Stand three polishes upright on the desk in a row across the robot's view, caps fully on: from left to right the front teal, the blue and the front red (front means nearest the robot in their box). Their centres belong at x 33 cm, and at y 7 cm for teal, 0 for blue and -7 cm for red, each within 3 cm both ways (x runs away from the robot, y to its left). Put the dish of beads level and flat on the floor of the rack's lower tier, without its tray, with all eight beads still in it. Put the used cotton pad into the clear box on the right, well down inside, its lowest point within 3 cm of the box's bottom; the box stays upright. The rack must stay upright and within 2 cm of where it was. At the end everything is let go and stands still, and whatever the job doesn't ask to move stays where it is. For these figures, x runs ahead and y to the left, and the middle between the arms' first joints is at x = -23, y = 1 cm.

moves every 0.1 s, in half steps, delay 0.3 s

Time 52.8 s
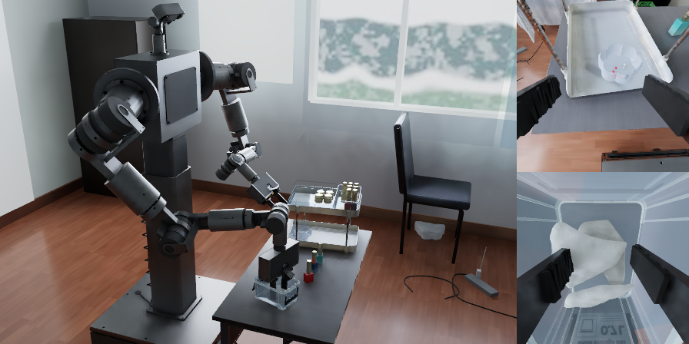C520 R518738622500600500437500422052e439675623 L528722755571564471463499407080e492686854

R503434501
R502444499
R504452499
R503458501500498500515
R503460501500498500515
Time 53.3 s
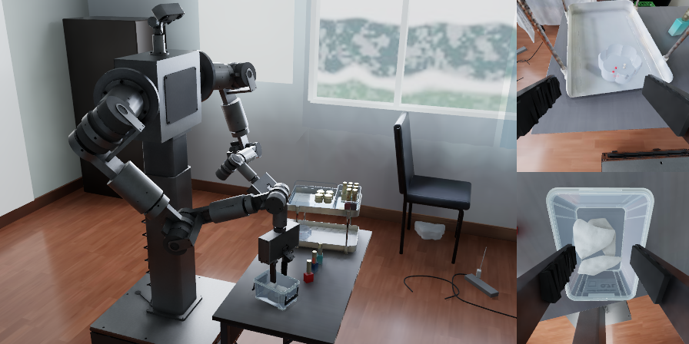C520 R518721622500600500437500422052e443673623 L528722755571564471463499407080e492686854

R502478499
R502496499
hold
hold
hold
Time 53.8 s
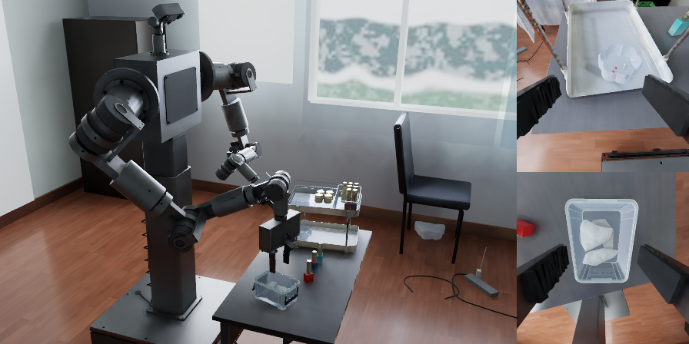C520 R518713622500600500438500422067e446671624 L528722755571564471463499407080e492686854

hold
hold
hold
hold
hold
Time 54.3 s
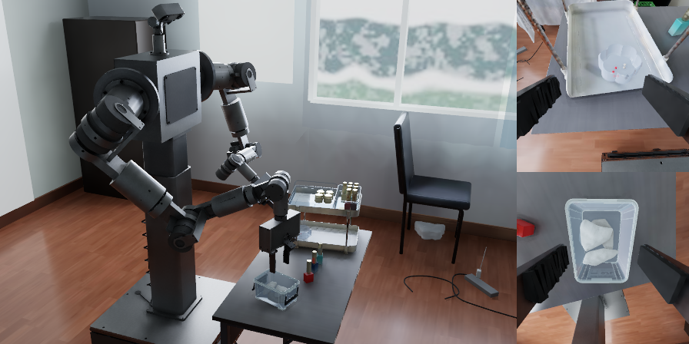C520 R518713622500600500438500421067e446671624 L528722755571564471463499407080e492686854

hold
hold
hold
hold
